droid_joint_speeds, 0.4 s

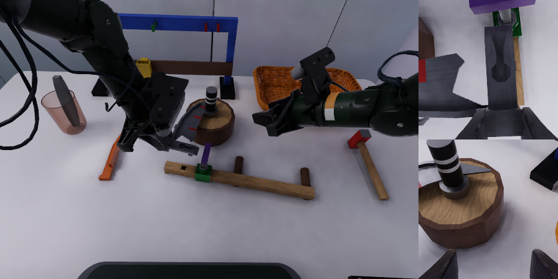R joints 6 101 -31 -59 -38 29, 345 -152 112, 57 58 -58, 69 -72 -5, 49. L joints -28 107 -65 -23 47 89, 278 61 94, -6 -33 -94, -97 24 -2, 24. Camera -19 -18 439, 65 -3 -76, 0 -100 3

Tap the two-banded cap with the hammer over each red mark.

[-0.28, -0.17, 0.22, 0.00, 0.10, 0.02, 0.49, 0.00, 0.00, 0.00, 0.00, 0.00, 0.00, 1.00]
